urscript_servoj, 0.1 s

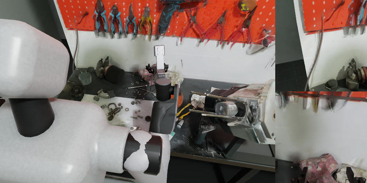R joints 8 10 5 -116 2 51 15, 564 -220 190, 94 17 -31, 18 -98 3, 70. L joints 8 14 -31 -127 -7 47 -43, 463 324 213, 93 -25 -27, -26 -96 -2, 70. Camera -177 -246 769, 68 12 -72, 17 -99 0
servoj([0.1394, 0.1672, 0.0794, -2.0232, 0.0393, 0.8885, 0.2634]) # right
rq_move(0) # right
servoj([0.1331, 0.2511, -0.5379, -2.2155, -0.1161, 0.8219, -0.7505]) # left
rq_move(0) # left

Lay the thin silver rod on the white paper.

servoj([0.1235, 0.1915, 0.0901, -2.0334, -0.0908, 0.9683, 0.4455]) # right
